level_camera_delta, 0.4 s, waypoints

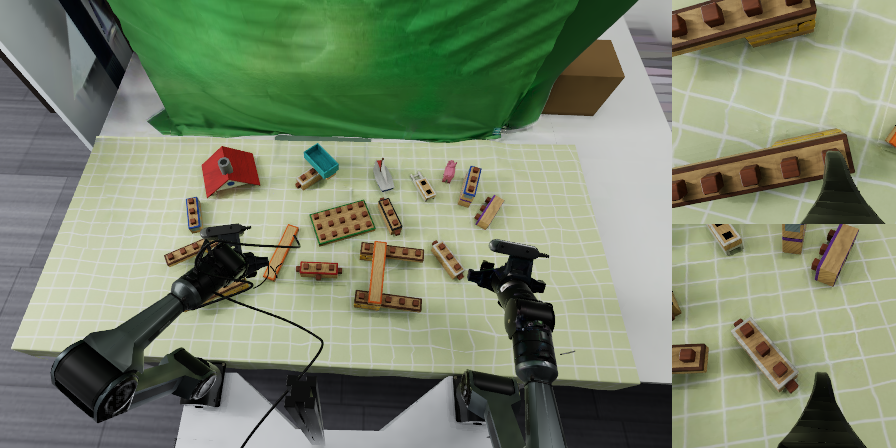R 344 809 308, 14 74 66, 98 -2 -18, 44. L -228 869 331, -13 94 32, 98 6 21, 34. Camera 977, 0 89 46, 100 0 0

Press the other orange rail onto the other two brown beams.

R500500500500500500501 L579526569490565495524
